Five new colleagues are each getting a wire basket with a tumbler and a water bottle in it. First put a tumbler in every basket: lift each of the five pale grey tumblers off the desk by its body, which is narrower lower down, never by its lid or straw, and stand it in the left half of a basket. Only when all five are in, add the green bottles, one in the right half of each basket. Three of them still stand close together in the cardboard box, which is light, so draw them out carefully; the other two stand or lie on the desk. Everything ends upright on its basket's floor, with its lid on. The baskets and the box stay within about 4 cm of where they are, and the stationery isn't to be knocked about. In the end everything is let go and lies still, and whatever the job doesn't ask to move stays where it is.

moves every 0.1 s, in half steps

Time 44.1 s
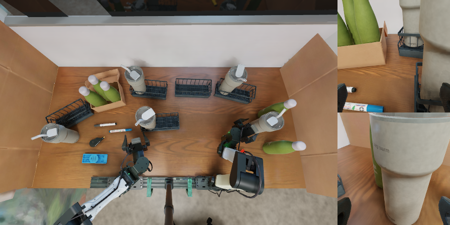C574 R618715288590515542543497410089 L450706279472517594596509527090

R519524485503532496500 L395520532489478497500
R517518489504526495500 L406522536486488499500
R508512489504518498500 L413520532487498498500
R501508490500510500500 L418520529489504497500
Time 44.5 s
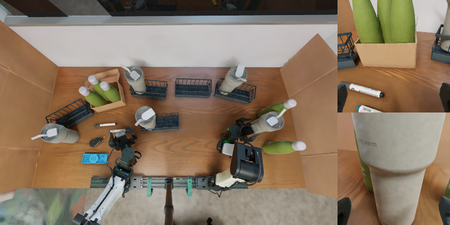C574 R621717287594512532532498405089 L430707284458521588591508542090

R497504490500506500500 L423520522489510497500
R496504493 L427526512489514497500
R497506495 L431526503491516496500
R497506495 L435528497492518493500
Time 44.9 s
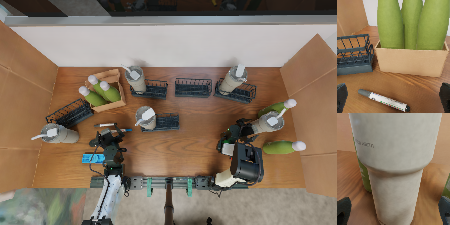C574 R621717287594512531532498405089 L412707285454522586589507546090

R497506495 L437532489492520493500
R497506495 L439532483496522493500
R495506496 L441532475496522493500
R495506496 L444536469495522491500
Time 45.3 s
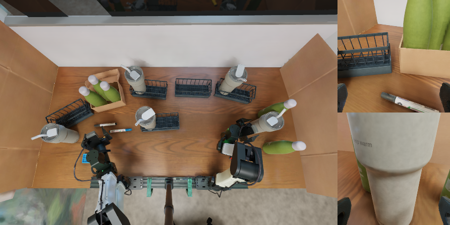C574 R621717286595512530531498405089 L395709281454523586589506546090

R496504497 L442532461498524492500
R496504497 L440526457502524492500
R495504498 L437520455506524494500
R496504497 L431510458510526497500
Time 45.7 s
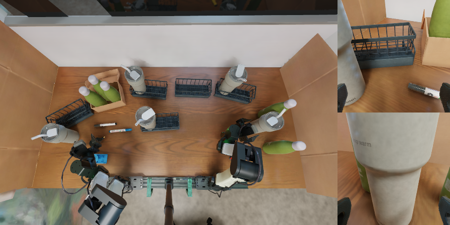C574 R621717286595512530530498405089 L380714271456524586589503545090

R497504499 L427504458511526499500
R497504499 L429506457512526498500
R497504499 L432504462513524500500
R497504499 L432506467514522501500
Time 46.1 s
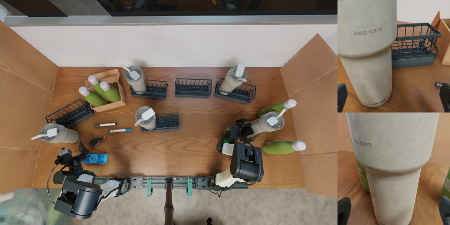C574 R621717286595512530530498405089 L364716263460519590592500540090

R496504500 L440508478513522502500
R497504499 L446512484511520499500
R497504499 L461512496510518497500
R497504499 L470510503508514498500
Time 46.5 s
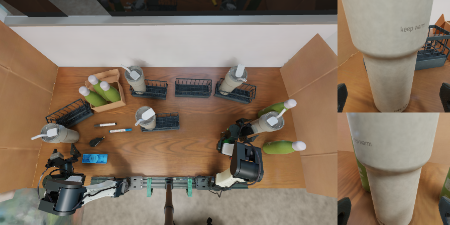C574 R621717286595512530530498405089 L354717262467514593594501533090

R497502499 L488508502507510496500
L495506498504506495500
L500504496502504492500
L497504495502502492500
